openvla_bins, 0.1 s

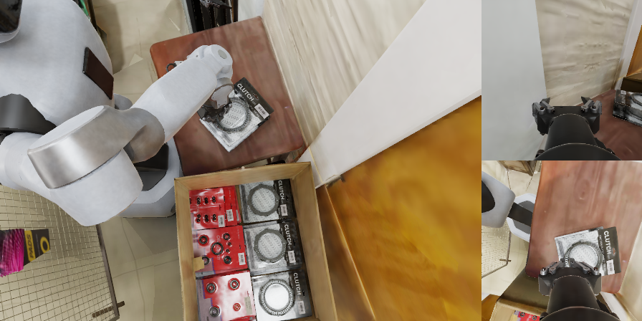R -68 -116 941, 0 22 97, 87 -47 11, 11. L -19 -491 951, 92 29 24, -24 95 -22, 90. Camera 976, 0 -22 -98

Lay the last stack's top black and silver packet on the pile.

129 129 135 128 129 128 0 128 128 128 128 128 128 255
